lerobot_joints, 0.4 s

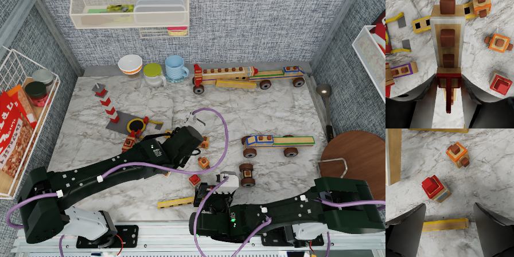R joints 90 84 35 -14 64 81, 141 -32 70, 91 18 -37, 6 -95 -31, 69. L joints -58 83 62 -35 -29 -13, 248 64 143, 68 -15 -72, -47 -84 -27, 31. Camera -117 3 859, 54 1 -84, -1 -100 -2
{"right_j1.pos": 89.8, "right_j2.pos": 83.7, "right_j3.pos": 35.1, "right_j4.pos": -14.5, "right_j5.pos": 64.5, "right_j6.pos": 80.6, "right_grip.pos": 82, "left_j1.pos": -57.9, "left_j2.pos": 82.5, "left_j3.pos": 62.1, "left_j4.pos": -35.2, "left_j5.pos": -29.4, "left_j6.pos": -12.8, "left_grip.pos": 37}

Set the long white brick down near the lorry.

{"right_j1.pos": 85.0, "right_j2.pos": 78.4, "right_j3.pos": 25.1, "right_j4.pos": 10.8, "right_j5.pos": 68.1, "right_j6.pos": 84.3, "right_grip.pos": 83, "left_j1.pos": -61.4, "left_j2.pos": 75.7, "left_j3.pos": 54.1, "left_j4.pos": -18.6, "left_j5.pos": -41.2, "left_j6.pos": -30.0, "left_grip.pos": 0}
